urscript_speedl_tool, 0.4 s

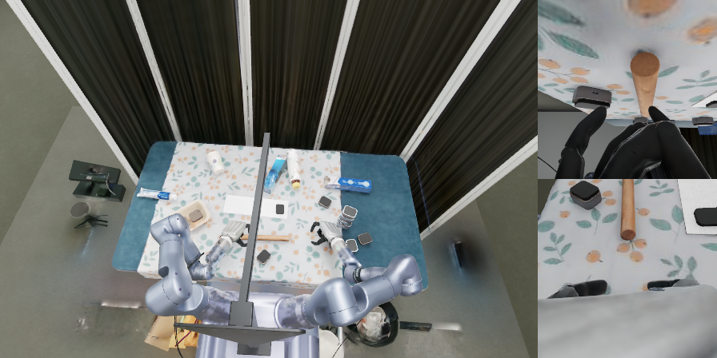R 209 1281 477, -77 64 -1, 3 5 100, 44, tips -13 90 125, -25 126 141, -30 80 93, -38 85 71, -52 85 59. L -75 1279 466, 76 63 -14, 16 3 99, 43, tips 22 89 121, 42 127 137, 34 78 80, 43 82 63, 56 84 49. Camera 1329, 1 86 52, 100 -1 0

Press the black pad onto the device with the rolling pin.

speedl(in_tool([0.000, 0.000, 0.000, 0.00, 0.00, 0.00]), a=5) # right
rq_move(147) # right
set_thumb([0.000, 0.000, 0.000]) # right
set_index([0.000, 0.000, 0.000]) # right
set_middle([0.000, 0.000, 0.000]) # right
set_ring([0.000, 0.000, 0.000]) # right
set_little([0.000, 0.000, 0.000]) # right
speedl(in_tool([0.013, 0.020, -0.019, -0.09, -0.10, -0.12]), a=5) # left
rq_move(149) # left
set_thumb([0.000, 0.000, 0.000]) # left
set_index([0.000, 0.000, 0.000]) # left
set_middle([0.000, 0.000, 0.000]) # left
set_ring([0.000, 0.000, 0.000]) # left
set_little([0.000, 0.000, 0.000]) # left
